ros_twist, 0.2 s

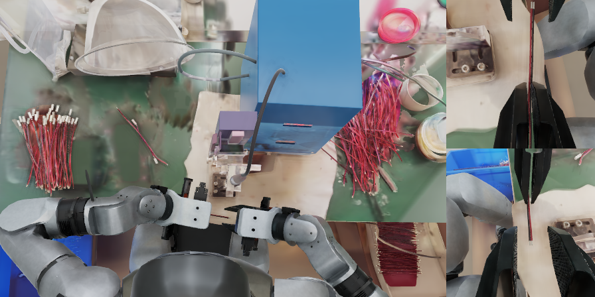R 106 -57 73, 13 79 -59, 99 -16 0, 24. L 115 -3 49, -12 -60 -79, -98 18 1, 2. Camera 148 -2 855, 12 -6 -99, -1 -100 6

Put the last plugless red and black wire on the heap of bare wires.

right_twist: {linear: {x: 0.010, y: 0.072, z: -0.057}, angular: {x: 0.00, y: 0.00, z: 0.00}}
right_gripper: {position: 0.021}
left_twist: {linear: {x: 0.000, y: 0.000, z: 0.000}, angular: {x: 0.00, y: 0.00, z: 0.00}}
left_gripper: {position: 0.000}
